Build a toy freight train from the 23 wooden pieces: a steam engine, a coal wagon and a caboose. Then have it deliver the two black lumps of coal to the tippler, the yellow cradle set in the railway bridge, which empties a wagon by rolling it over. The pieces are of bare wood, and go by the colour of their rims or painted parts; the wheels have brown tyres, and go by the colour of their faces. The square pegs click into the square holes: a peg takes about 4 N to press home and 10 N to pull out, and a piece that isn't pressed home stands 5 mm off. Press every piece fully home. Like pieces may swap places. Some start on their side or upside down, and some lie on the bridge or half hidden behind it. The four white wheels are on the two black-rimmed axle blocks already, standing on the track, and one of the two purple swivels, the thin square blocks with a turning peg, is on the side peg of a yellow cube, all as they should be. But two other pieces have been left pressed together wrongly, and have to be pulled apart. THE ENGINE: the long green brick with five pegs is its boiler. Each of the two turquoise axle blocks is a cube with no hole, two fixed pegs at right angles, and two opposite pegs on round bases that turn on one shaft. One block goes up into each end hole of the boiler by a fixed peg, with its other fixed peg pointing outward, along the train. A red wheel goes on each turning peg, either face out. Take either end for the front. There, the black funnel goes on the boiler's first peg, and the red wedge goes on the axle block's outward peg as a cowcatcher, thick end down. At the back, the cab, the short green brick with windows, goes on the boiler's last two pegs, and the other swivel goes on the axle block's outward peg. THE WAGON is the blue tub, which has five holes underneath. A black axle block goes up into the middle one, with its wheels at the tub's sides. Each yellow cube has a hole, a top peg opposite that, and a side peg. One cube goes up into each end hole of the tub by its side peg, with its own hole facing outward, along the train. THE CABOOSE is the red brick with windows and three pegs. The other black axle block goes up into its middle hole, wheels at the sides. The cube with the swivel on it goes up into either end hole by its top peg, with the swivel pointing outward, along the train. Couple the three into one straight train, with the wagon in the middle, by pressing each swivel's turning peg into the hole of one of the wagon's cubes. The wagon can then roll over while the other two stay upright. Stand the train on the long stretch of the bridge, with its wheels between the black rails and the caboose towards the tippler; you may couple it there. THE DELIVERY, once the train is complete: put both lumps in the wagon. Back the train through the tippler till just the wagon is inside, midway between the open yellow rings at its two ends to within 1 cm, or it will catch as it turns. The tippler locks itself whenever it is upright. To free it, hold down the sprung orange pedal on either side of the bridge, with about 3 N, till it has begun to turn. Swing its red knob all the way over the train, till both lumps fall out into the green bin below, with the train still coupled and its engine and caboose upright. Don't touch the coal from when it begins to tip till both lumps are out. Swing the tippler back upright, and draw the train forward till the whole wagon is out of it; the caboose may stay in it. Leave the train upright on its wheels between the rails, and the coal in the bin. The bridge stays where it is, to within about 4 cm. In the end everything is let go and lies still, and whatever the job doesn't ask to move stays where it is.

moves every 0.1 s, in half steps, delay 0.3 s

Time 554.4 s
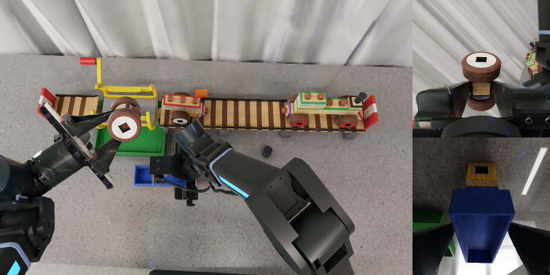C571 R477699292450587498504500400067 L465615298579499561544571445031

R500500503500502500460
R501500502500500500460
R501500502500500500460
R501500502500500500460
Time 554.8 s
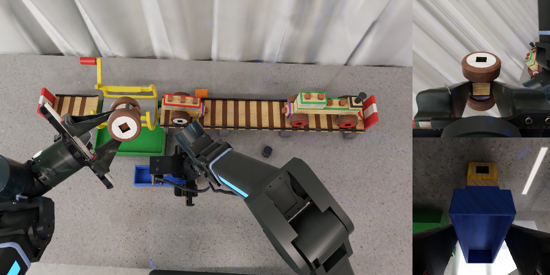C571 R477699292450587498504500400052 L465615298579499561544571445031

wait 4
R500478500
R500456500
R498440504497504505490
R495432512493508514490
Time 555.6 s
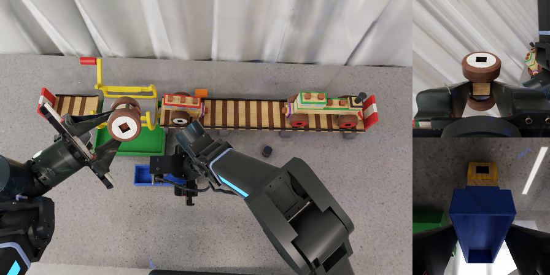C571 R477699292450587498503500400052 L465615298579499561544571445031

R496436514484514521490
R496438514478518524490
R494436518475518529490
R494432518472518531490
